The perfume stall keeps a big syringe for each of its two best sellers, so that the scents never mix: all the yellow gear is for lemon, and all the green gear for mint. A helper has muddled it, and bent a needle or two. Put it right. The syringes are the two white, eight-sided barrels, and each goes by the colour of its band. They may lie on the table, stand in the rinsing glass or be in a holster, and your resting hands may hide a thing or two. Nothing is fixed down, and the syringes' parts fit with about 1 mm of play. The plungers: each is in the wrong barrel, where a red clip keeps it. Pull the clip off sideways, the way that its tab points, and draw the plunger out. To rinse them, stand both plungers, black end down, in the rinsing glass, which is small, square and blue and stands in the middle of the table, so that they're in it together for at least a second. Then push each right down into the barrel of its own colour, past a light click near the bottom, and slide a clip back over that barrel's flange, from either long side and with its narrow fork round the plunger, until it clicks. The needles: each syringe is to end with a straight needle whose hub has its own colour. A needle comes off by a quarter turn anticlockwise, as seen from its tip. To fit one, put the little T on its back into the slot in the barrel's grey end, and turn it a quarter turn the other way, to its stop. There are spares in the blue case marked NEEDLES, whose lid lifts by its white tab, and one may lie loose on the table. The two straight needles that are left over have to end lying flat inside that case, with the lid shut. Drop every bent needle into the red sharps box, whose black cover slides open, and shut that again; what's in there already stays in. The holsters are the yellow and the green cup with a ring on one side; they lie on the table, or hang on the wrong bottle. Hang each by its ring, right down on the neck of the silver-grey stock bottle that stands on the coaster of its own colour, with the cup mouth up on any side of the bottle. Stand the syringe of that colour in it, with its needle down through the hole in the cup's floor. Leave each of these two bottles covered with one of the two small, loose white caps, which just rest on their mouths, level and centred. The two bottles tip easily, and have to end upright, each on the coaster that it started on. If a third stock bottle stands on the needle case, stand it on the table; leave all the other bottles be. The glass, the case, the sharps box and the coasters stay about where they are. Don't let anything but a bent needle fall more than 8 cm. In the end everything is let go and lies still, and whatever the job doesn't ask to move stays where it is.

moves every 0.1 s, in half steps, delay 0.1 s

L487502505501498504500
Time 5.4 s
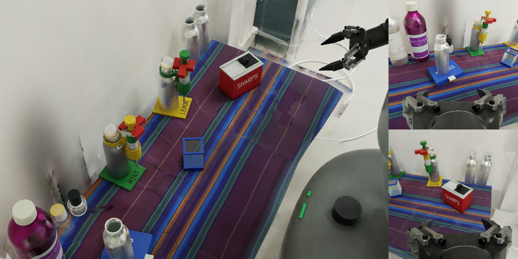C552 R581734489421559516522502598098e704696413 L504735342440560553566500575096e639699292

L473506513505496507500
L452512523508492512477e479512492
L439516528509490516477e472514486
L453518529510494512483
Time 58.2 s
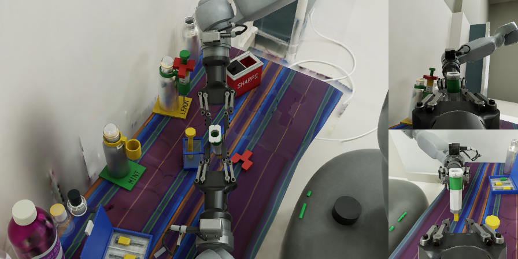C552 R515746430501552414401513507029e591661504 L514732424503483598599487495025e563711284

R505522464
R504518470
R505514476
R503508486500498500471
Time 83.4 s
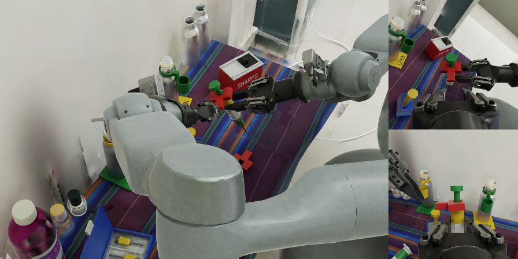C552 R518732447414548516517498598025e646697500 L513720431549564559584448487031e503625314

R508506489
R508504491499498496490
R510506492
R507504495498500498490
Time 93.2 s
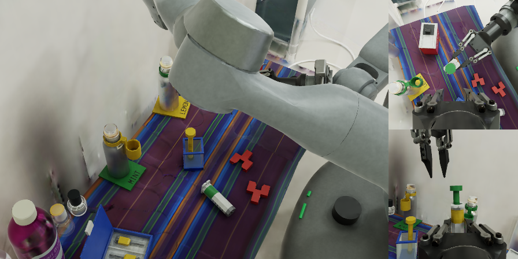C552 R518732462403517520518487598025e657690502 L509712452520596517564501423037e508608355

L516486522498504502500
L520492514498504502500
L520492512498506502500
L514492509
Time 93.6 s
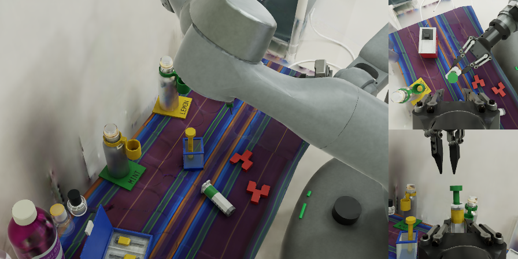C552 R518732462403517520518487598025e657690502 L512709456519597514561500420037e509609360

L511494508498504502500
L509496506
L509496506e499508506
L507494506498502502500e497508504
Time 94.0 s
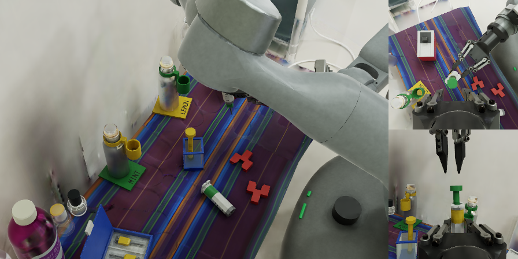C552 R518732462403517520518487598025e657690502 L514709458518597513559500419037e511609363

L511496504
L509496506
L504498501
hold
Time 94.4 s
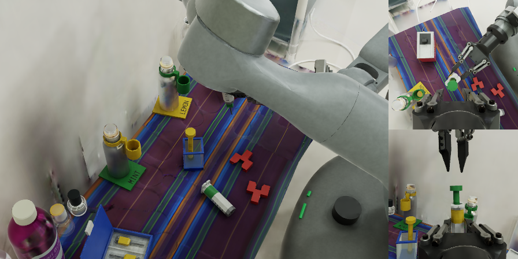C552 R518732462403517520518487598025e657690502 L516708459518598512558499419037e510610364

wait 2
L502506500500502500500
L504512503
L507524506498502502500
L509534506
L507538506
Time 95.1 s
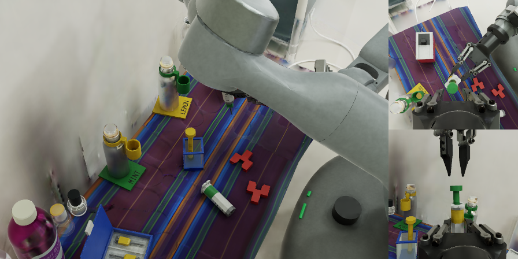C552 R518732462403517520518487598025e657690502 L517711460518598511557499418037e510611365

L505538503
L506530501e489530504
L504524499e489528502
L506512501500502498463
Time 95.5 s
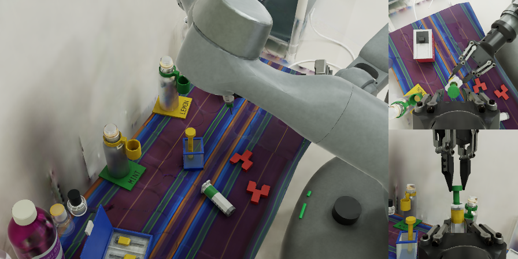C552 R518732462403517520518487598025e657690502 L518717461517598511557499418037e510615367

L502504500500502500463
L500500500500500500474
L500500500500500500477
L500500500500500500477
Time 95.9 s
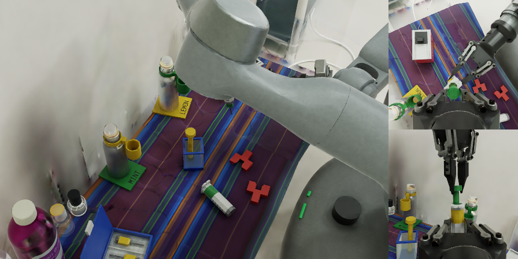C552 R518732462403517520518487598025e657690502 L518718460518598510557498418023e509616367

L500500500500500500477
L498494500
L498488500
L493466496
L489446496
L485426493
L483416493
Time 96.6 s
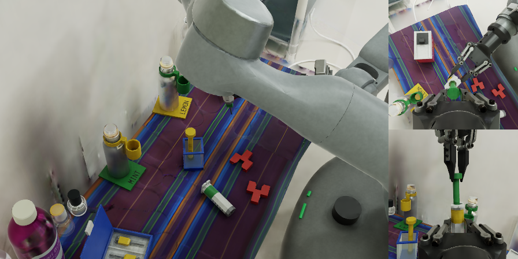C552 R518732462403517519517487598025e657690502 L517710460518598510557498418023e510612365

L489418483500502502490
L495428476e506466469
L511464455501508506490e501470453
L523492439500510512490
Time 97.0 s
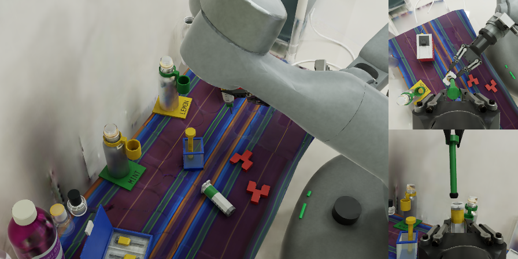C552 R518732462403517520518487598025e657690502 L515696456516598510556499417023e511605360

L527506448498510510490
L518524451498510508490
L507540446498512510490
L508544440498512512490
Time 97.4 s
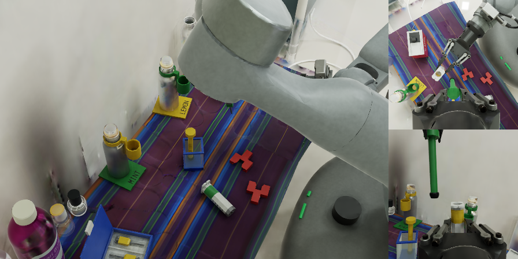C552 R518732462403517520518487598025e657690502 L518698446510599509550503414023e511601352

L500550451498512512490e499494473
L486556456498512510490e496502481
L480562459498512510490
L472562468498510510490
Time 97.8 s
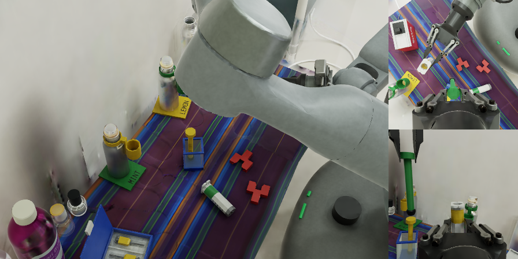C552 R518732462403517520518487598025e657690502 L516708437502600508543506410023e510601347

L470558476498510510490
L471550484498508508490
L478540487499506506490
L482532490499506504490
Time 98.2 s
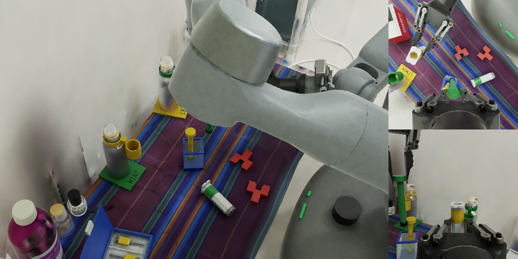C552 R518732462403517520518487598025e657690502 L510718433496600507536508407023e508604346

L483526493499506504490
L485522495
L488518498500502502490e490518498
L488514498500502502490e491518496
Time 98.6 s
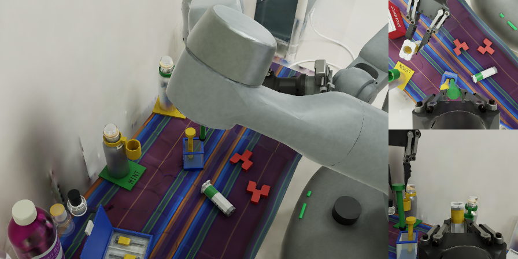C552 R518732462403517520518487598025e657690502 L507723431494600507533509406023e508606346

L492512498500502502490
L492510500
L492510498
L490510498500502502490
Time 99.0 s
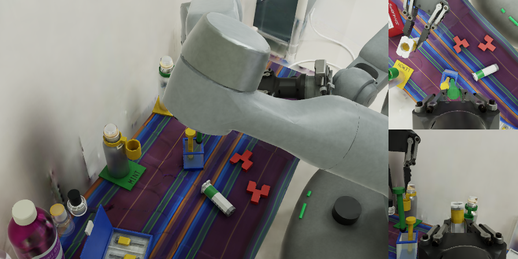C552 R518732462403517520518487598025e657690502 L506725431493600507532509406023e506608346

L492508498
L496506499
hold
hold
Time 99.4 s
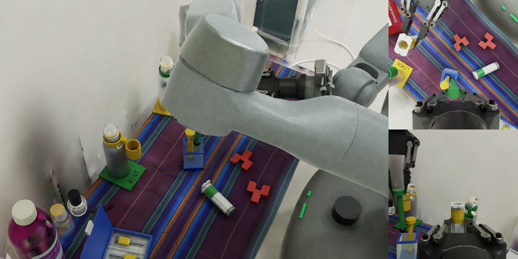C552 R518732462403517520518487598025e657690502 L505726431492599507531509405023e506609347

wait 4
R507502506496502497490 L502502502500500502490
R512502511493506494490 L504506503
R522500521488512487490 L505516503499500504490
R529498528481518482490 L505524503
R534494531480520480490 L508534500498500502490
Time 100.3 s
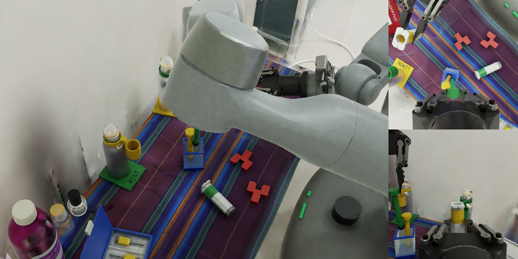C552 R522734465407526525523492597025e658688502 L505728432490599507531509405023e506610348

R534492531480520480490 L504540499
R536492534478522479490 L502550498
R534490535478522479490 L498556500e484548507
R532494531480522480490e508494500 L498554498e485548505
